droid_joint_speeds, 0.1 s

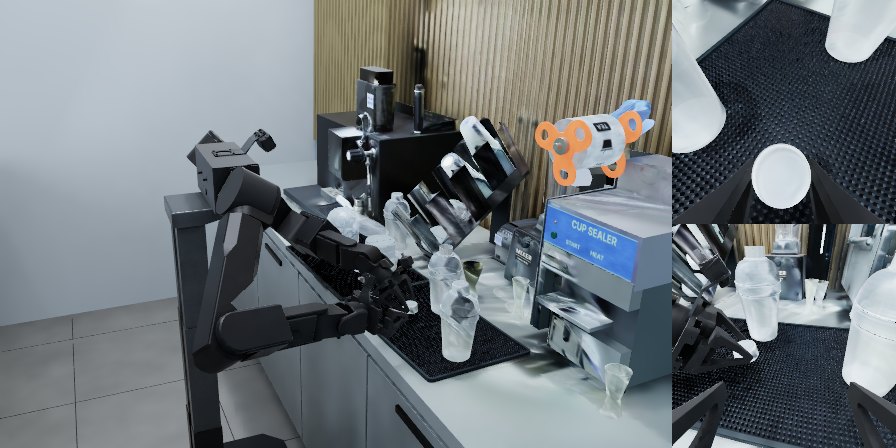R joints 33 50 1 -120 -42 -8 -4, 435 -314 99, 95 26 -15, 27 -96 0, 95. L joints 44 1 -77 82 42 21 -43, 540 -209 40, 45 -63 -63, -81 -58 0, 41. Torso joints 20. Base. Camera -196 -1588 840, 33 88 -34, 93 -36 0

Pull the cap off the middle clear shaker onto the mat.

[0.00, 0.00, -0.01, 0.00, 0.00, 0.00, -0.01, 0.04, -0.03, 0.00, -0.01, -0.16, -0.03, -0.04, 0.22, 1.00, 0.000, 0.000, 0.000, 0.00]
